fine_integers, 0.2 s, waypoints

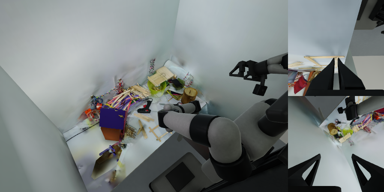R 200 -244 438, 57 2 -82, 46 82 34, 89. L 300 22 15, -3 45 -89, -100 -2 2, 8. Camera 23 432 955, 50 -37 -78, -58 -82 1
19976,-24443,43829,7635,24456,2660,8922,29992,2158,1510,-19807,19605,4944,846

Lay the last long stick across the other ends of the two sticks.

19976,-24442,43829,7635,24456,2660,8921,30404,1601,1519,-19791,19621,4665,1860
